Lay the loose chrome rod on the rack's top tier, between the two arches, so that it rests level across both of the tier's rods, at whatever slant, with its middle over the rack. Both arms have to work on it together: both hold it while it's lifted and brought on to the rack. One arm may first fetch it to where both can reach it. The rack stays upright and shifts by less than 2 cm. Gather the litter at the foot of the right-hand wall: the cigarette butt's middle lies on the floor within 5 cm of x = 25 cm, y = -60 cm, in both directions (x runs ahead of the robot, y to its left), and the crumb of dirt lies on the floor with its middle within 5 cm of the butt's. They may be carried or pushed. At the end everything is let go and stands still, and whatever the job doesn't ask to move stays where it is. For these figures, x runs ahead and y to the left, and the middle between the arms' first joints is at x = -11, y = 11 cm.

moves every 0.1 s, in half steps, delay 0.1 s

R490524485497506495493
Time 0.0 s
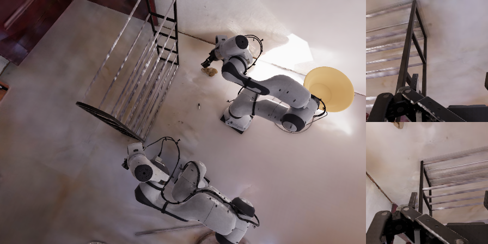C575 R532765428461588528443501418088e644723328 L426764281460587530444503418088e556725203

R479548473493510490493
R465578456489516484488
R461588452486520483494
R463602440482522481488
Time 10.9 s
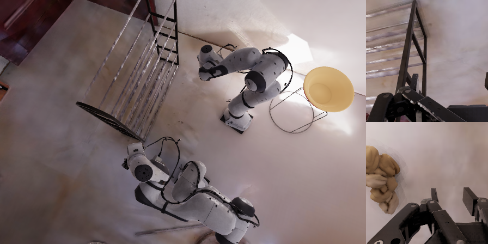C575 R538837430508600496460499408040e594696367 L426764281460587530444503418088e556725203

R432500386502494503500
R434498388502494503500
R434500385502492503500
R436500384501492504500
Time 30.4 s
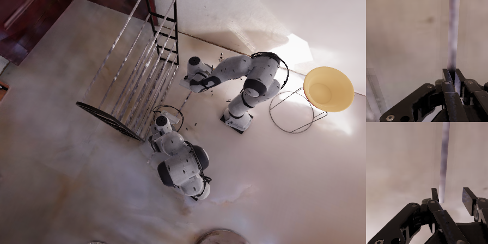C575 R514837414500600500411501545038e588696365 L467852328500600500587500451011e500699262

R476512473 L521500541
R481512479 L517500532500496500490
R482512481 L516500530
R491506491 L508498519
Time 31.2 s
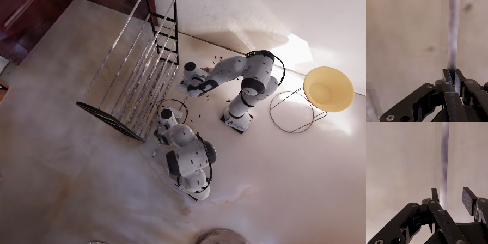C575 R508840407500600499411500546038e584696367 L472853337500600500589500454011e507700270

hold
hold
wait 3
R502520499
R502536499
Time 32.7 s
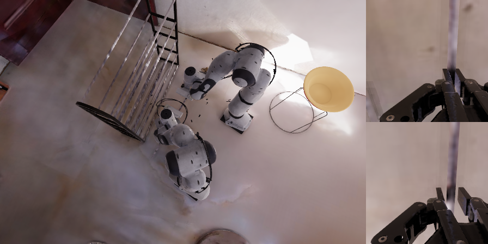C575 R509853407500600500411500546022e575699378 L472852337500600500589500454011e507700270

R499502498500500500483
R499502498500500500488
R499502498500500500488
R499502498500500500488
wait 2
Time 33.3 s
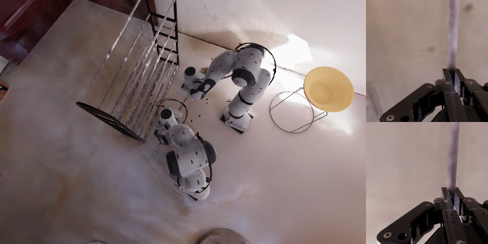C575 R509854407500600500411500546012e576699378 L472852337500600500589500454011e506700269

R496470501 L498468501
R491440501 L494438502
R490400500 L493402497499498498490
R487386495500498500490 L489388495
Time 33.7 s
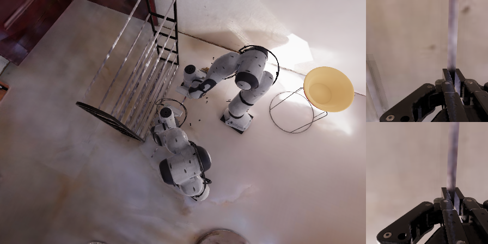C575 R508846408500600500411500546012e580698372 L471844338500600501589500454011e499698258

R486378498 L489378498500498503490
R490376500498498501490 L492376499
R490374500 L492376499501498504490e509506418
R487372499498498501490 L489374498e524504437
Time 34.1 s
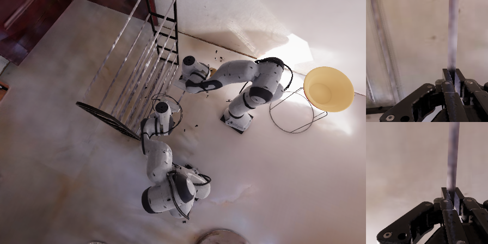C575 R504820408499600501411498545012e594696356 L469818338500600502589501455011e484700232

R487374499 L490378497498498504490
R489374498500498503490 L492378499
R489372498 L490376497498498504490
R490372500 L492376499e530496484
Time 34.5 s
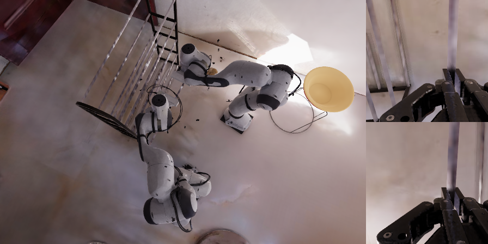C575 R501794409497600502410496544012e603698349 L467792338498600502590503456011e487701221

R488374501500498503490 L492378499501498504490e540492494
R490374502 L490378502
R492374503502500503490 L492378503501500504490
R492372503502500503490 L491376504499500506490
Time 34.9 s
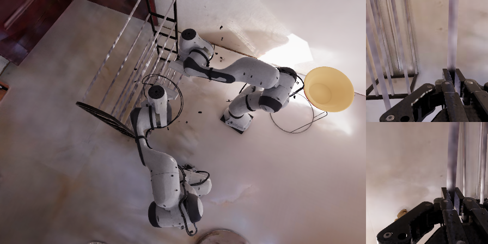C575 R499767410494600503410493543012e606698347 L465765339495600504590506457011e492701219

R492372506502500506490 L491376504500498507490e530488525
R493374507502500506490 L492378506500498507490e534484535
R491374509503500508490 L490378507501500509490
R491374509503500508490 L489378508502500510490
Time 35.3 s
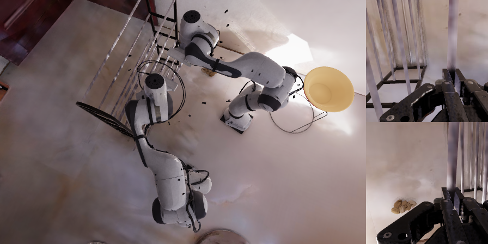C575 R497740411489599506411487543012e605698348 L463738340490599507590512457011e496699223

R495374511505502511490 L488376511502500513490
R496374512505502511490 L488376514502502513490
R496374515508504514490 L485378518503502515490
R494374516509504516490 L482378520505502518490
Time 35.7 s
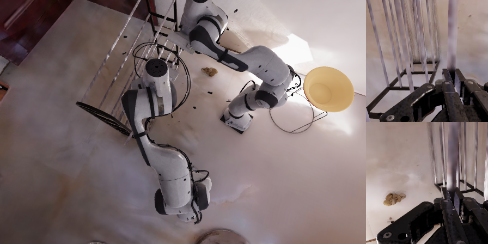C575 R495714414480597510413477544012e602697351 L460712343481597512587522457011e498697232

R495378521510506518490 L477382526507506520490
R498382521508510519490 L471384532507508520490
R492390527511514519490 L457392543509512523490
R491396529513516522490 L448398551510514525490
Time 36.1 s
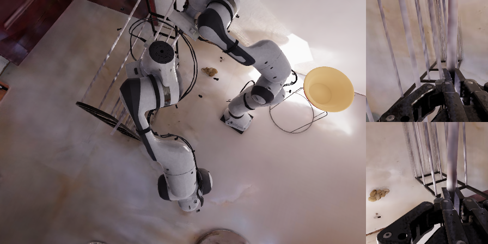C575 R494688418467592519420462547012e598696356 L455687350468592520580538454011e501696246

R486420532516522523490 L431424565512520524490
R484442536518526522490 L419446579513526522490
R479484537517530517490 L412490586515528519490
R477512530516530516490 L413516585514528517490
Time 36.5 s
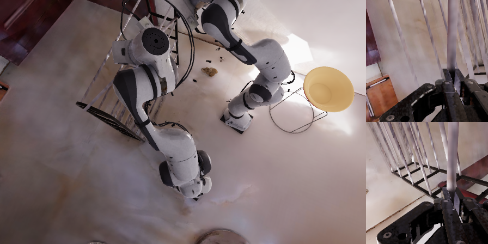C575 R490673426457583536437444554012e596696356 L441672365457583536563556447011e500698260

R480534524514526512490 L423538578511526512490
R481540521512524511490 L431544573510524508490
R484542516510520508490 L443544562509520506490
R483540514509518506490 L449544556509518506490
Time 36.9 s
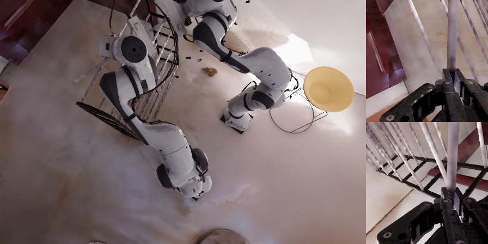C575 R486680432459576551453434559012e599697349 L426678381459575551547566441011e498698260

R487536509508514504490 L459540543506514505490
R489534508507514503490 L464536540505512504490
R492530503504510502490 L476534529502508503490
R496528501504506502490 L483532521501506502490
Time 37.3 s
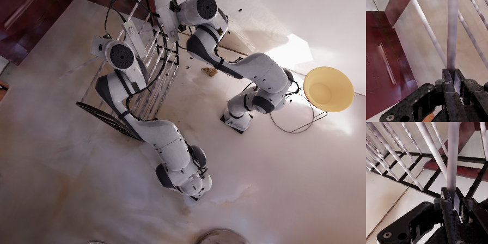C575 R482688434462572558461430561012e600698345 L417686390462571559539570440011e497699261

R499526498 L491530511
R499526496 L493532507
R500514497 L497520502
R502502496 L498508501
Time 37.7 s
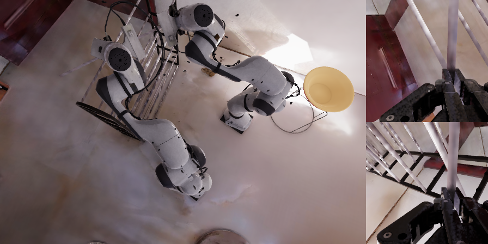C575 R482693435463571560463429560012e600699342 L415691392463571560537570439011e497699261

R502496496
R502498496
R502500496
R502500496
R502500496
